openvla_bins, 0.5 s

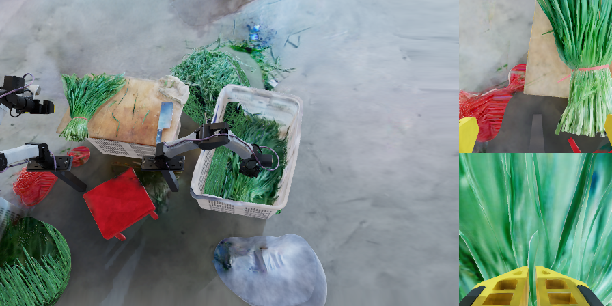R 102 116 1574, 0 45 90, 92 35 -17, 5. L -881 -204 1380, 1 4 100, 100 0 -1, 94. Camera 1703, 0 -45 -89

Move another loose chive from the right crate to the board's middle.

100 87 91 128 121 117 9 128 128 128 128 128 128 254
